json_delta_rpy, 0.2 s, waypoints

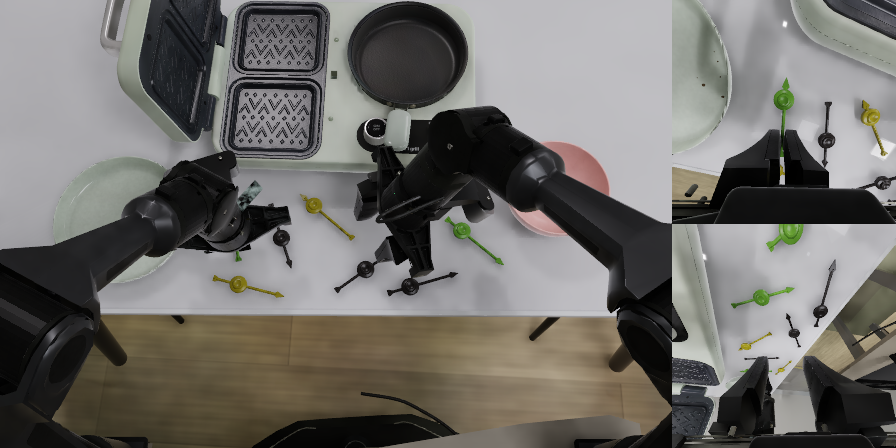R 270 -21 87, -11 38 -92, -96 -29 0, 42. L 283 163 24, 13 1 -99, 21 -98 2, 2. Camera 2 -4 857, 34 4 -94, 0 -100 -4

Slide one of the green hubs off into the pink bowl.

{"right": {"position": {"x": 0.2, "y": 0.1, "z": 0.2}, "rotation": {"roll": 0.1, "pitch": -0.1, "yaw": 0.1}, "grip": 0.50}, "left": {"position": {"x": -2.4, "y": -12.0, "z": 13.0}, "rotation": {"roll": -1.9, "pitch": -1.0, "yaw": -12.1}, "grip": 0.00}}
